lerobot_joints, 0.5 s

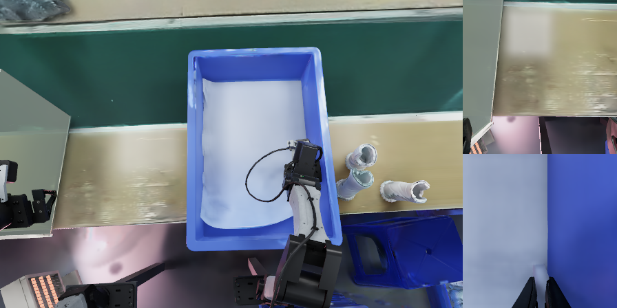R joints -16 102 54 -17 16 -23, 357 -398 32, 33 -37 -87, 0 -92 39, 9. L joints 13 77 98 -85 6 10, 270 294 315, 46 -1 -89, 2 -100 2, 98. Camera 179 -148 965, 25 -1 -97, -5 -100 0
{"right_j1.pos": -15.8, "right_j2.pos": 101.6, "right_j3.pos": 54.0, "right_j4.pos": -17.1, "right_j5.pos": 15.6, "right_j6.pos": -23.0, "right_grip.pos": 9, "left_j1.pos": 13.1, "left_j2.pos": 76.7, "left_j3.pos": 98.4, "left_j4.pos": -85.0, "left_j5.pos": 6.5, "left_j6.pos": 10.4, "left_grip.pos": 100}

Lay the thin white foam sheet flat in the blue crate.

{"right_j1.pos": -16.5, "right_j2.pos": 100.7, "right_j3.pos": 53.9, "right_j4.pos": -16.9, "right_j5.pos": 15.6, "right_j6.pos": -23.6, "right_grip.pos": 0, "left_j1.pos": 13.1, "left_j2.pos": 76.7, "left_j3.pos": 98.4, "left_j4.pos": -85.0, "left_j5.pos": 6.5, "left_j6.pos": 10.4, "left_grip.pos": 100}
